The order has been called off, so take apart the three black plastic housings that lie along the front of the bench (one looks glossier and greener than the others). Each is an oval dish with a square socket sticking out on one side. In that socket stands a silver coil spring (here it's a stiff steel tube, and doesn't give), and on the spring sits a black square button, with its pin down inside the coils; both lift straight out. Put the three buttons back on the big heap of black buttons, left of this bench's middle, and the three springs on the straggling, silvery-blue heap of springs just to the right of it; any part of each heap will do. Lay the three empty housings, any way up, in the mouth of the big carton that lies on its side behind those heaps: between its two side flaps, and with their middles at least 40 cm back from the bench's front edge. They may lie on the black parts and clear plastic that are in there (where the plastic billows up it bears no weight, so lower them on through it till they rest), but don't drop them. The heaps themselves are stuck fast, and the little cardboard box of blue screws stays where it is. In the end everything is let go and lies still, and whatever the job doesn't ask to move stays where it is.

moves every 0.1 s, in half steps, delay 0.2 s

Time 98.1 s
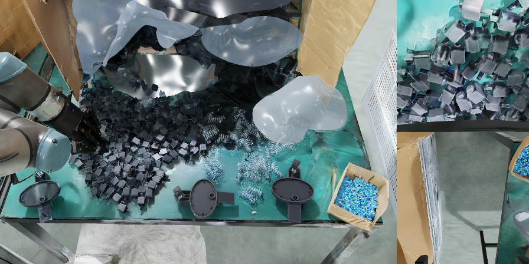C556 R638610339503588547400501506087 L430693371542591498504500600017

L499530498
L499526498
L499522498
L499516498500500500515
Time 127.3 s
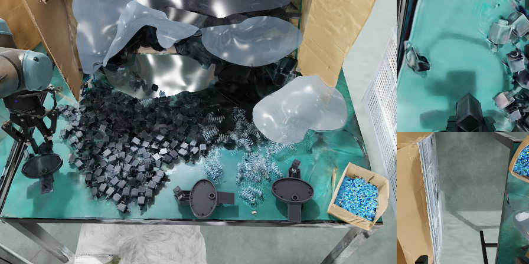C556 R638610339503588547400501506087 L389693371514588455596500530032

L538466502500482500490
L540466500500482500490
L535470501500484500490
L534468500500484500490
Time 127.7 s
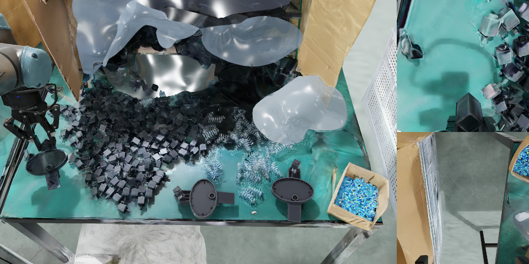C556 R638610339503588547400501506087 L393689371517588456593500536032

L534468500500484500490
L537468500500484500490
L538466499500482500490
L540466500500482500490
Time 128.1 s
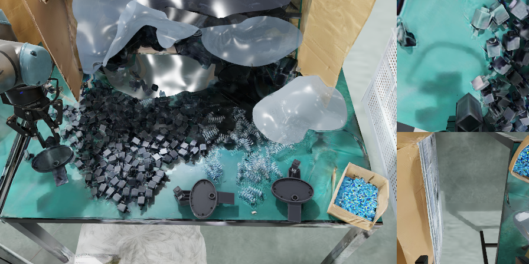C556 R638610339503588547400501506087 L397685371520588457590500543032

L540466500500482500490
L540466500500482500490
L535470501502484499490
L535470501502484499490
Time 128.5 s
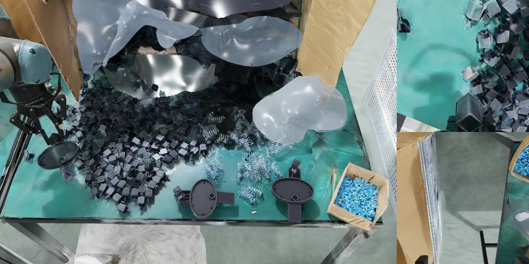C556 R638610339503588547400501506087 L402681371523588459587501550032

L535470501502484499490
L537468500500482500490
L537468500500482500490
L538468499500482500490
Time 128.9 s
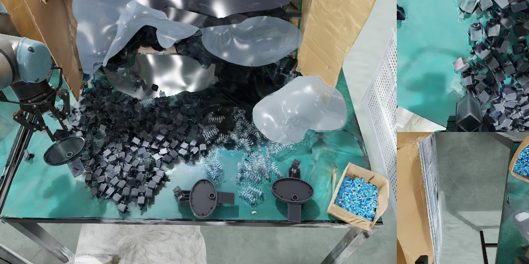C556 R638610339503588547400501506087 L406678371526588461583500555032

L538468499500482500490
L538466499500482500490
L534470500500484500490
L534470500500484500490
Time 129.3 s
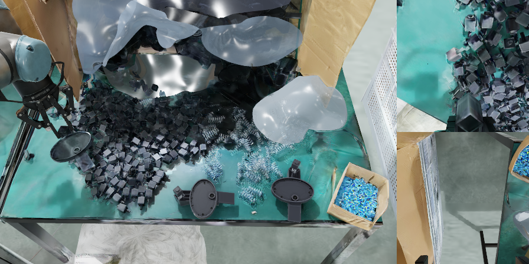C556 R638610339503588547400501506087 L411673371529588463578500562032

L534470500500484500490
L537470500500482500490
L538468499500482500490
L538468499500482500490
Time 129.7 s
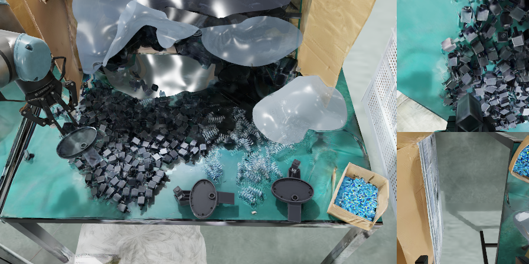C556 R638610339503588547400501506087 L414670371531588465575500567032

L538468499500482500490
L538468499500482500490
L534472500500484500490
L526478499500488500490
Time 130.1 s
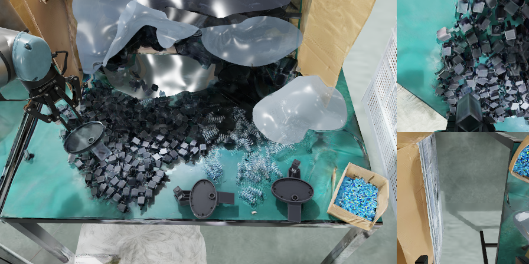C556 R638610339503588547400501506087 L419666371534588467569500572032

L517486499500492500490
L510492499
L504496499
hold
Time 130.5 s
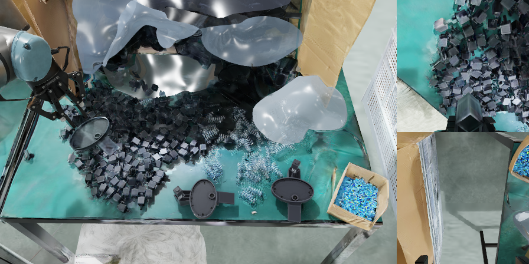C556 R638610339503588547400501506087 L422663371535588469565500576032

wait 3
L503502500
L504504505500498503490
L505508509501494504490
L507512518499488508490
L509518526499482511490
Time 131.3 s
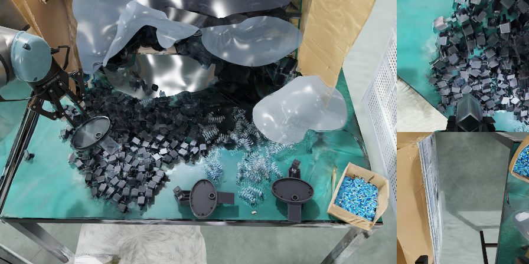C556 R638610339503588547400501506087 L422663371535589470564500577032

L511524535499476514490
L514526544499470517490
L517530551500464521490
L520534557501460523490
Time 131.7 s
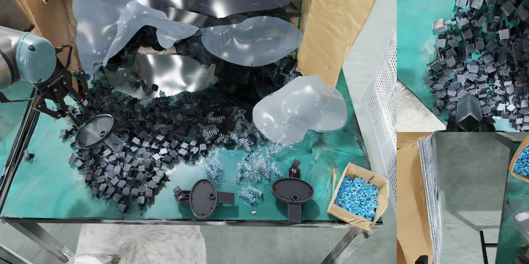C556 R638610339503588547400501506087 L423665374534590472559503581032

L523536564502454524490
L527538569502448524490
L531540573502444524490
L535542578505440525490
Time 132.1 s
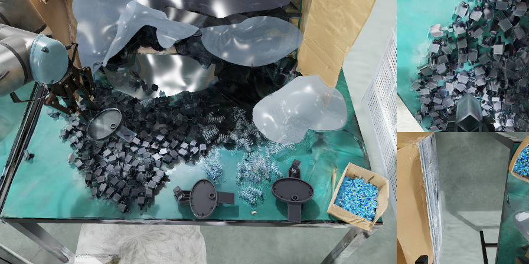C556 R638610339503588547400501506087 L426668380530593477544508589032

L537542584505436525490
L541544586507432523490
L544544589508428522490
L547544589511424519490
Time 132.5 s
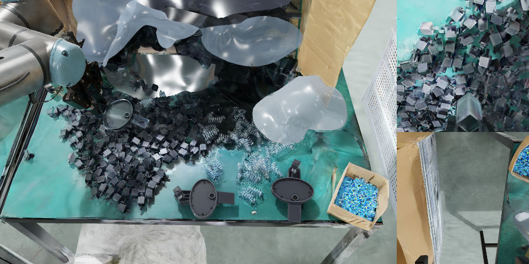C556 R638610339503588547400501506087 L430674390524596487517509598032

L549542592511422517490
L552540592515420514490
L554540591515418511490
L555538589516418507490
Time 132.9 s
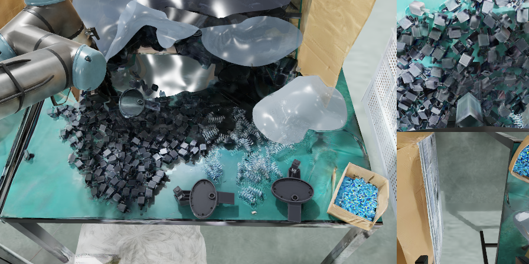C556 R638610339503588547400501506087 L436679401518598498485505599032

L557536588517418504490
L559534584518418500490
L560532583519420497490
L559530578519420494490
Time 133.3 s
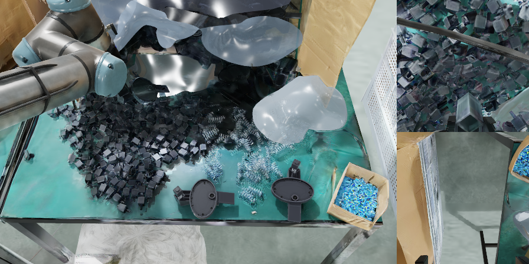C556 R638610339503588547400501506087 L442683411514599510452498588032

L558526574519424492490
L557524570518426490490
L556522565518430487490
L553520560518432487490
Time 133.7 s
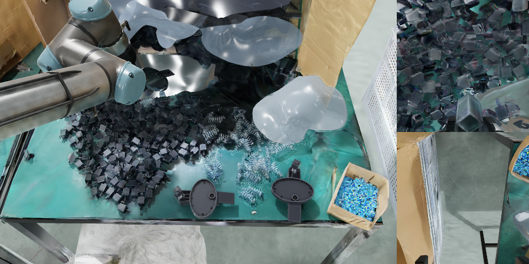C556 R638610339503588547400501506087 L449686419511597521429493570032

L551518557517438486490
L547518549515442484490
L543516545515448484490
L538514538514454485490
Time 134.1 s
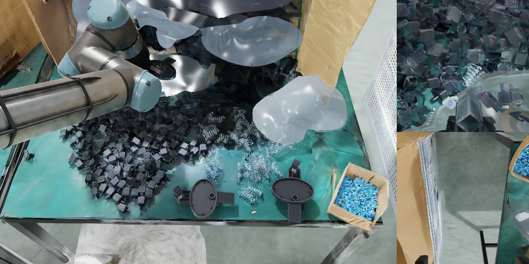C556 R638610339503588547400501506087 L455688427509595531412493546032

L534512534512460487490
L529510528509466489490
L524508522508474491490
L516506515505480493490
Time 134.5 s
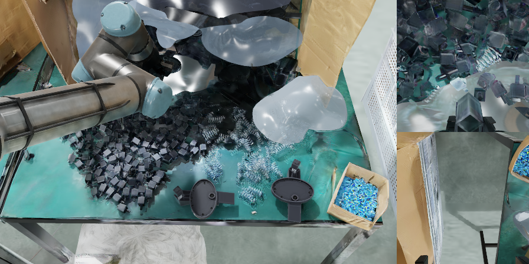C556 R638610339503588547400501506087 L460689431508592538404497527032

L509506511503488495490
L505504506502492499490
L504504505
L503504503
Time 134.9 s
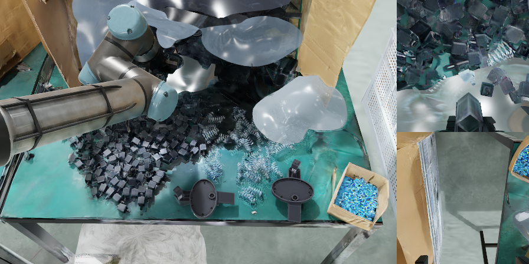C556 R638610339503588547400501506087 L462690433508591541402500518032

L500504503
L500506503
L500506503
L500504503
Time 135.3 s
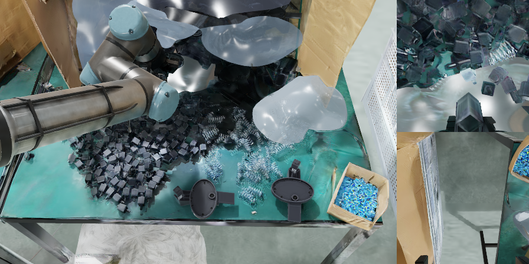C556 R638610339503588547400501506087 L462690433507591541401500517032

L498504501
L498504501
L498504501
L498504501
L498504501
L498504501
L500516500493494501490
L500528500483488501490
L500530500480486501490
L499534498477482501490
L499536498476480502490
L500536497476480502490
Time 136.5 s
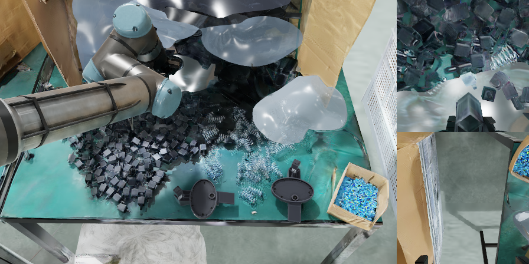C556 R638610339503588547400501506087 L462692433505593537401500513032

L500528497480484501490
L500522497487488500490
L500518500492494499490
L500514500
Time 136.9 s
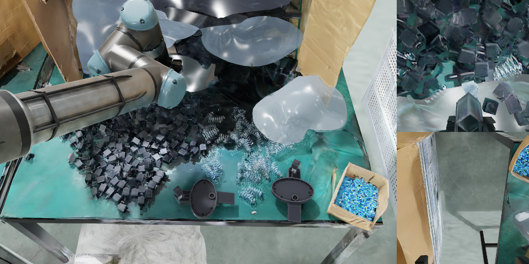C556 R638610339503588547400501506087 L462697433501596528400500506032

L500512500
L500508500500500500515
L500506500500500500515
L500504500500500500515
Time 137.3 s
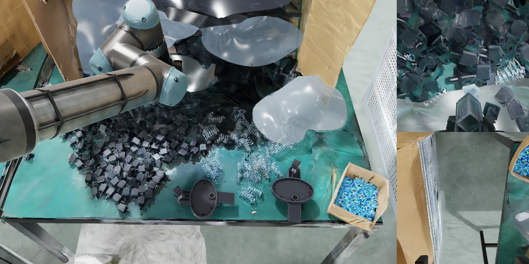C556 R638610339503588547400501506087 L462698433501597526400500504032

L500504500500500500515
L499504498500500500515
hold
hold
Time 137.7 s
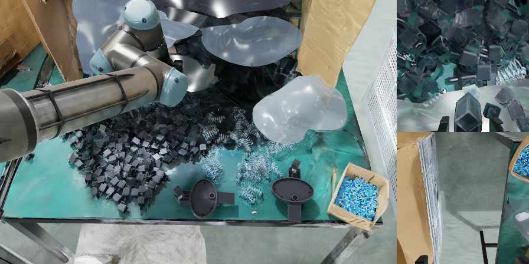C556 R638610339503588547400501506087 L462699433501597526400500504046

hold
hold
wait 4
L500486500
L501474502
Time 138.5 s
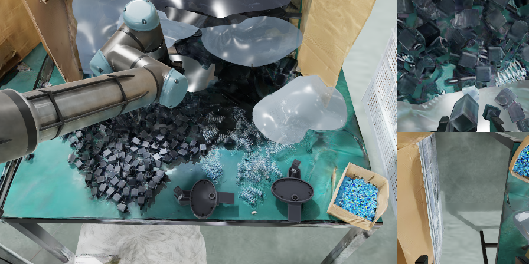C556 R638610339503588547400501506087 L462699433501597526400500504046

L501462502
L501458502
L501456502500500500540
L501456502500500500540
L501464502500500500540
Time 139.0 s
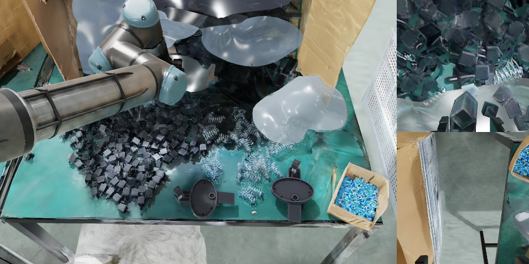C556 R638610339503588547400501506087 L462697433501597526400500504046

L501472502500500500540
L501480502500500500534
L501486502502500499519
L501490502
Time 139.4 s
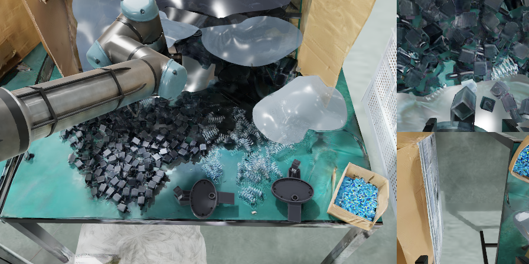C556 R638610339503588547400501506087 L462693433500597525400499504077

L501492502
L501494502
L501494502
L501496502
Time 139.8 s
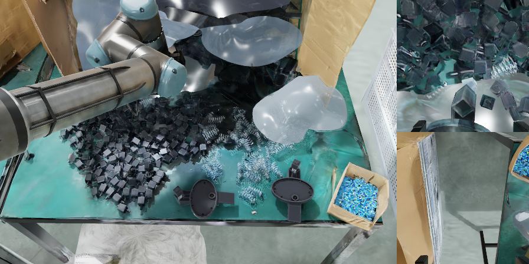C556 R638610339503588547400501506087 L462692433501597526400500504088

L501496502
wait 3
L508494488500502500500
L529488454498512501500
L557478401498524501500
L584472336498542501500
L600466272498556501500
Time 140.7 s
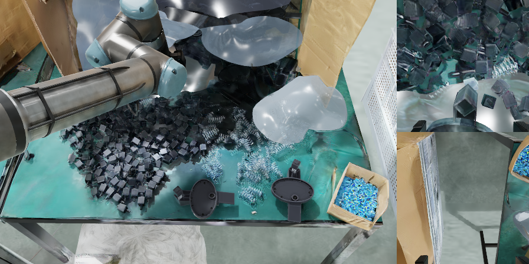C556 R638610339503588547400501506087 L464691430501597526400500506088

L582474306500548500500
L578476268500556500500
L565480237500564500500
L547486284500552500500
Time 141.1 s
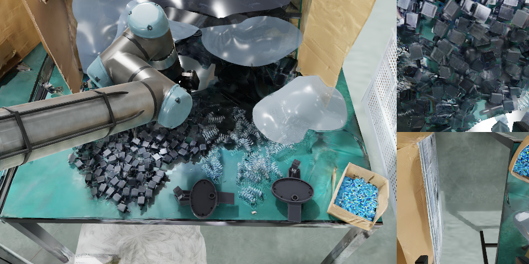C556 R638610339503588547400501506087 L474687410506597525403500524088

L532490254500560500500
L513498241500564500500
L505502293500552500500
L490508285500556500500
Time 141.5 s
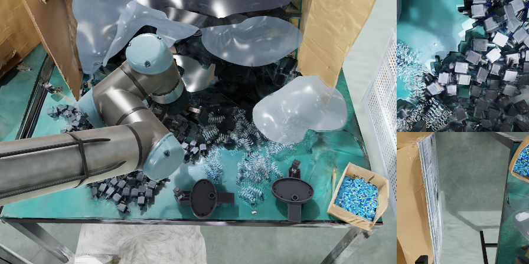C556 R638610339503588547400501506087 L481685378512597522413500549088

L479514297500554500500
L471516312500550500500
L471516349500540500500
L477514396500528500500
